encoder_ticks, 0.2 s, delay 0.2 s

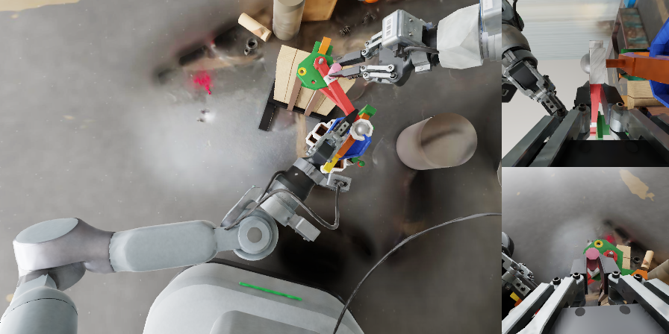R joints 21 50 -63 75 51 -9 -64, 518 -4 459, -13 75 -64, 99 17 0, 15. L joints 46 -55 41 -112 60 43 -8, 460 -61 414, 89 -46 0, 0 1 -100, 12. Camera 289 69 967, 5 7 -100, 23 -97 -5
2286,2619,1331,2899,2631,1948,1315,15,2574,1425,2517,778,2726,2535,1962,12

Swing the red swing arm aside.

2286,2619,1331,2897,2631,1951,1313,0,2617,1389,2475,788,2777,2533,1988,0
